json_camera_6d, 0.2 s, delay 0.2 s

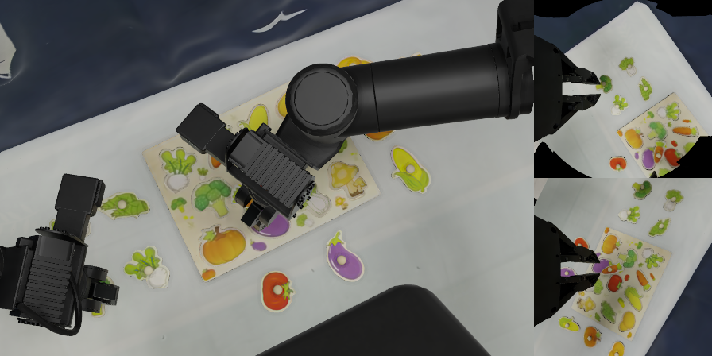R 6 39 1036, -1 23 97, 63 -76 18, 26. L -235 157 1004, 0 22 98, 99 15 -3, 25. Camera 1088, 0 -22 -98
{"right": {"position": [0.006, 0.039, 1.036], "rotation": [-0.778, -0.613, 0.135, 0.628, -0.756, 0.185], "gripper": 0.026}, "left": {"position": [-0.235, 0.157, 1.004], "rotation": [0.154, -0.964, 0.216, 0.988, 0.151, -0.030], "gripper": 0.025}}

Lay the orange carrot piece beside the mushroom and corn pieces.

{"right": {"position": [0.001, 0.036, 1.043], "rotation": [-0.777, -0.614, 0.136, 0.629, -0.755, 0.184], "gripper": 0.026}, "left": {"position": [-0.235, 0.157, 1.004], "rotation": [0.154, -0.964, 0.216, 0.988, 0.151, -0.030], "gripper": 0.026}}
